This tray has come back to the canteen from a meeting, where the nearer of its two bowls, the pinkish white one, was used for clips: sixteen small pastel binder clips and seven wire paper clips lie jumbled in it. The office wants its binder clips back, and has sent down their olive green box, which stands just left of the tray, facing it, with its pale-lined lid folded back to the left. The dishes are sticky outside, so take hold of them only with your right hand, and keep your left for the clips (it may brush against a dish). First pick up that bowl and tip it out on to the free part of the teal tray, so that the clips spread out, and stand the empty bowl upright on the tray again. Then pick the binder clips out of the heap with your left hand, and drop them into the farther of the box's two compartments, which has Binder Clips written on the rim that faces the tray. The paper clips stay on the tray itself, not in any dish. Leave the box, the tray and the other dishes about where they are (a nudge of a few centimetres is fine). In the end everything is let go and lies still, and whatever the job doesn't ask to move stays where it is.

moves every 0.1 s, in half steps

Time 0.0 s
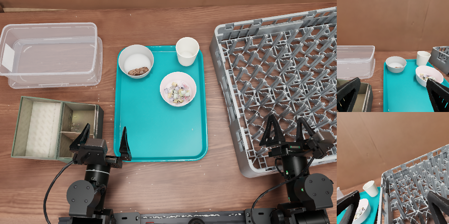C572 R575671302493500600592539506093 L458675296510508599599497490094

R490500503498500498460 L494502500494500500460
R481502508498500498460 L488502501488502503460
R455502518494502494466 L480500502478504506468
R442502525489506491483 L480484502473510508486
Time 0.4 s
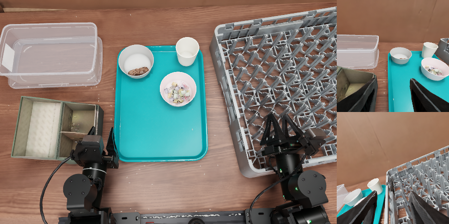C572 R567672304487503599592538511042 L454680296506522597600496495044

R465506519487510491492 L494464500487514507493
R476486520491518491500 L502462502487518509500
R464460525497516492500 L500468502483518509500
R456462526498512494500 L494466504485514511500
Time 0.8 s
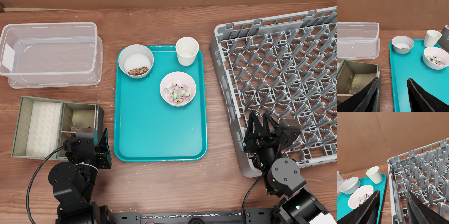C572 R558677307488516598595530507038 L451681296508538592600497492041

R456468528496514494500 L493464507485516511500
R446468530494514494500 L490466505481516514500
R448464530496512496500 L491466507485514513500
R444466531496510496500 L489464509485514513500
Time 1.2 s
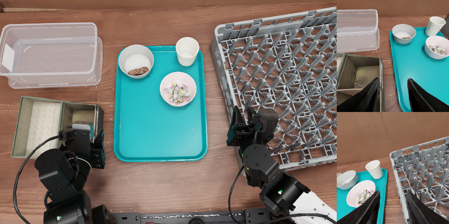C572 R548678311492525596598521502038 L449681295511553584599498489041

R440472529492510495500 L485468509481512514500
R442468527494508496500 L483468511485512513500
R436468529494508498500 L481468514485512515500
R430470532492508497500 L479470512481510516500
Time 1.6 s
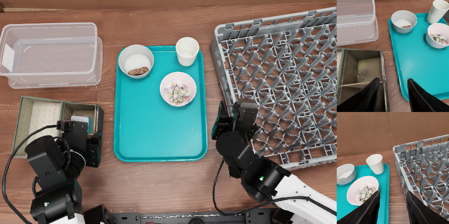C572 R539679315496536593599512499038 L447682295513567573599498484041

R434472529494506498500 L479470514485508513500
R432474529494506498500 L473472514483508515500
R426482530490506497500 L471474512479508516500
R430482530492504499500 L471472514483506515500
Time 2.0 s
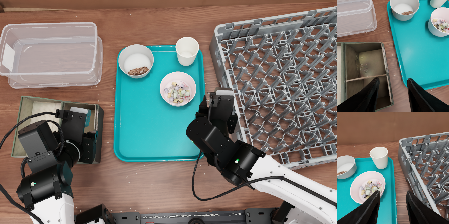C572 R528680319500546589600504498038 L444682295514579560598498481041

R428486530494504498500 L469474515483506517500
R424492532492504497500 L469478513479508516500
R430494530494504496500 L471476514483508515500
R430500530492504499500 L471478516481508516500
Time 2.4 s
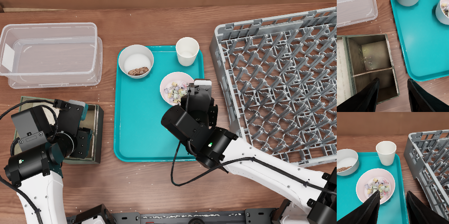C572 R519683323505553584600496497038 L441682295512588545598498479041

R426506532492504497500 L471480514477508516500
R430504530494502498500 L471480516483508513500
R428516528492500499500 L471482516481508514500
R426522528490500497500 L473482514477510514500
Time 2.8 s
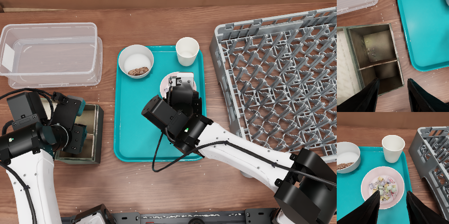C572 R510688328509560580599490496038 L437682294509595530597498477041

R430520526492500499500 L473482518481508514500
R432528524492500499500 L471484518481510514500
R436528523494500500500 L473486514479510514500
R436526525494500500500 L473486518481510514500
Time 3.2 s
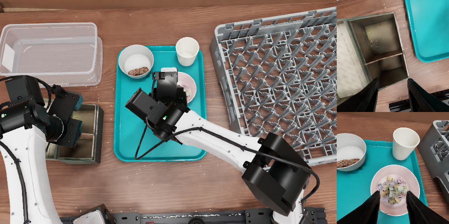C572 R502695332513565575599485497038 L434682294506599514597497475041

R453516514 L479488518489508511500
R457510511 L479486518493506511500
R459506511502500506500 L481486516493506509500
R459510511 L483488515493506507500
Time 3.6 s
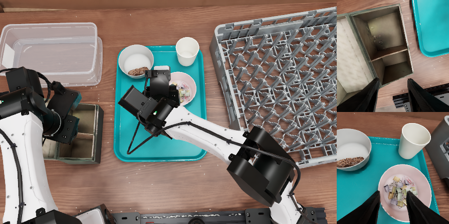C572 R497698335513566574599484497038 L431683294503600505596498473041

R465512509 L485488515493506507500
R468510507 L487488515496506506500
R469504509 L487488517496506506500
R467502509 L489488515496506504500
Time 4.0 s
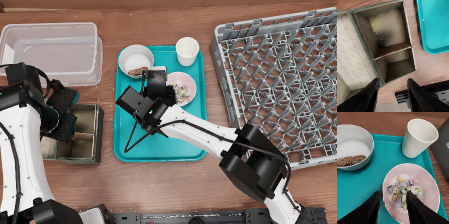C572 R495702336513567573599483497038 L429683295502600500596498473041

R467502509 L489490517496506504500
R468504507 L491490517498506504500
R472500504 L491488517500506504500
R474496502 L495488514502504504500
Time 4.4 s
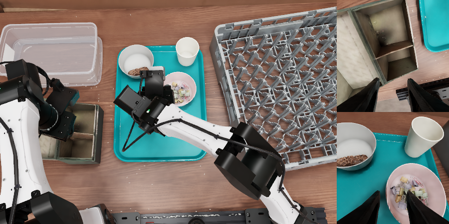C572 R494703336514567573599483497038 L428683295501600497596498472041

R476490502504500504500 L495488514504504504500
R476490502504500504500 L497490514504504504500
R478492502 L497490514
R482494501 L499492512
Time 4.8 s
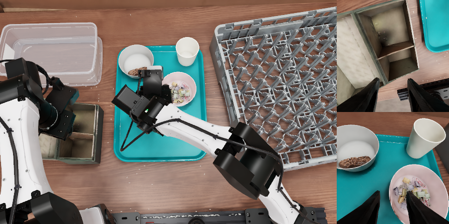C572 R492703337513566574599484497038 L428682296500600498596500471041

R488496501 L499494508
R494494502 L500498504
R498494502
R500496502
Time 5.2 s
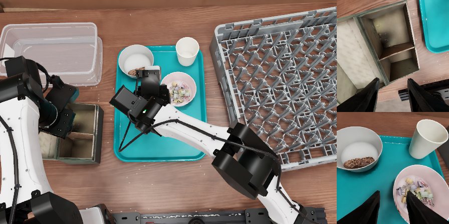C572 R491702337512566574599486497038 L428681297499600499595500470041

hold
hold
hold
hold
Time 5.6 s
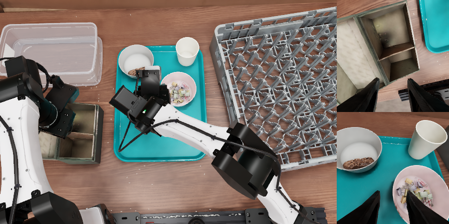C572 R491702337512566574599485497038 L428681297499600499595500470041

hold
R500508504
R503516510
R505530518
R508538523
R516544523
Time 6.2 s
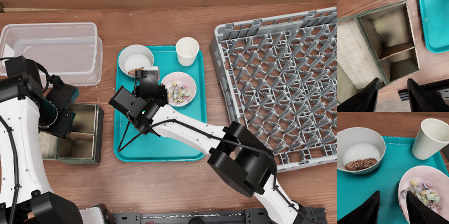C572 R489705338511564576599488497038 L428681297499600499595500470041

R519536517496498496500
R525536516496498494500
R525538514494498494500
R525542510493498493500
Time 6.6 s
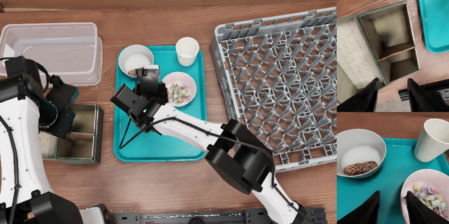C572 R489707341510563577599489497038 L428681297499600499595500470041

R525546508491498493500
R525544508491498493500
R525542510492498495500
R525542510492498495500
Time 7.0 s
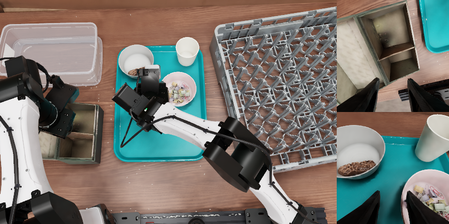C572 R490710343510563577599488497038 L428681297499600499595500470041

R525538506492498495500
R522534502492498495500
R520530498492498495500
R520528498494498494500
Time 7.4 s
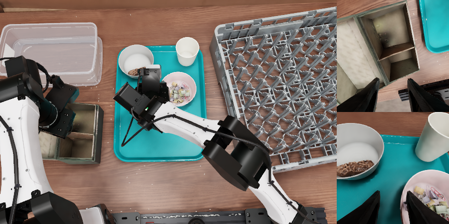C572 R490711343511563577599488497038 L428681297499600499595500470041

R520528500494498494500
R520528500494498494500
R516522501494500496500
R510512499
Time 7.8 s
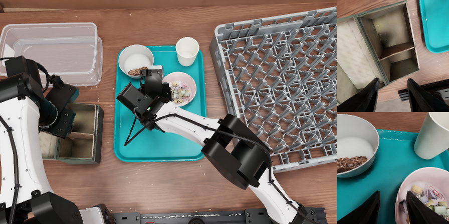C572 R492714343512565575599486497038 L428681297499600499595500470041

R502506498
R500502498
hold
hold
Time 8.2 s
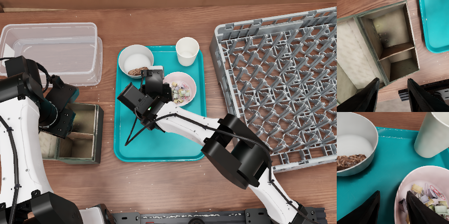C572 R493714343512566575599485497038 L428681297499600499595500470041

R500498500500500500462
R500498500500500500462
R500498500500500500487
R498500500498500502491
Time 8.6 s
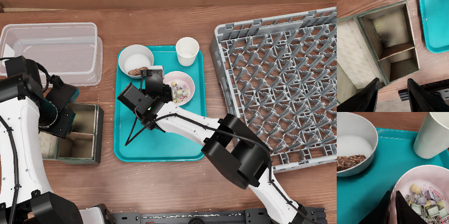C572 R493714343512565575599485498009 L428681297499600499595500470041

R498500500498500502491
R498500500500500502491
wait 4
R498476498496500504491
R498450498493500509491
R490420495484502521491
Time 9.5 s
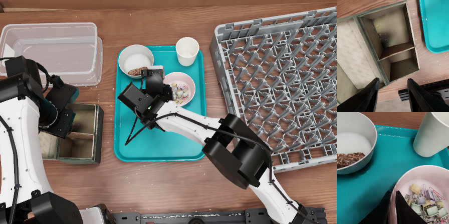C572 R494714342513569571599483498009 L428681297499600499595500470041

R477392494477504536491
R459370493478506550492
R445352494483508558492
R435354485485510559492
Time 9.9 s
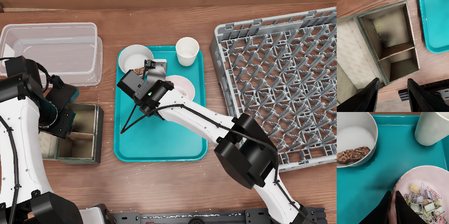C572 R491707338504583556600497497008 L428681297499600499595500470041

R430368476483512560492
R427390464481514558492
R422404454478514556492
R420412448476514554492
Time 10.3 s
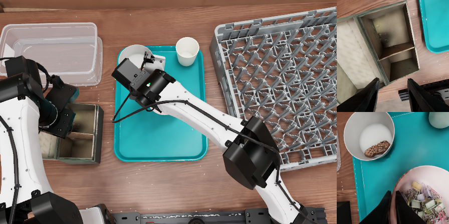C572 R483699333488590542597519487008 L428681297499600499595500470041

R413418441474512552492
R408428431472510550492
R406438427470510549492
R412450425468508547492
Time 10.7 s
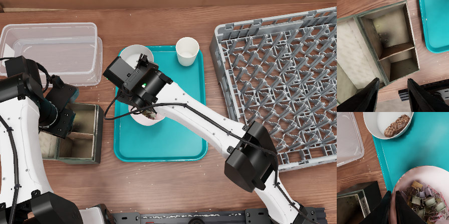C572 R472694323470591529590537476008 L428681297499600499595500470041

R416456428465508545492
R420462432465508545492
R424466434465506545492
R436474433463504543492
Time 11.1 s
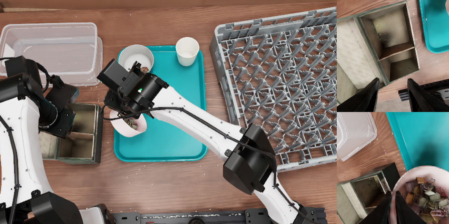C572 R461694316452586516579550464008 L428681297499600499595500470041

R450480430461502541492
R463464439463500545492
R472444446466498547492
R487426463468498551492
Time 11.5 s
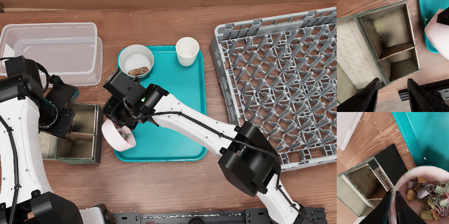C572 R454700308436577501568556452008 L428681297499600499595500470041

R496416478468498553492
R536424495473500540492
R564432503478498530492
R577434504486498525492
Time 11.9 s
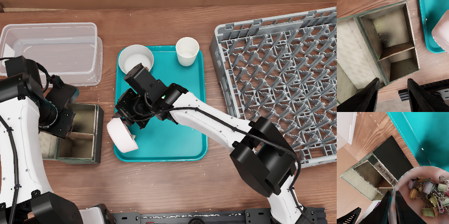C572 R461699308425565492557558441008 L428681297499600499595500470041

R548428500496496524492
R548430500498494524492
R556436504500494524492
R570442502498492524492
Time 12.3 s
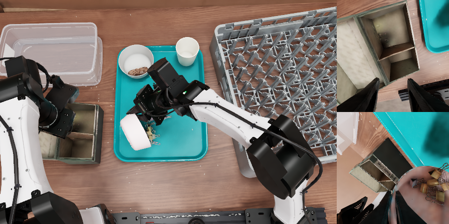C572 R472696310420559489551557436008 L428681297499600499595500470041

R553444506504494520492
R553444506504492522492
R559446505504492524492
R566448503504490524492
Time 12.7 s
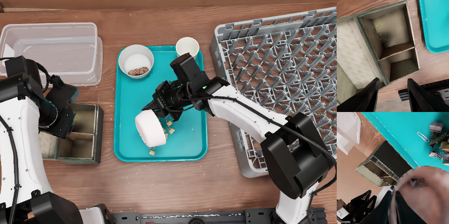C572 R483695312416553487547557432008 L428681297499600499595500470041

R565450511502492526492
R553450506502492528492
R542454499500490526492
R532452497502490524492
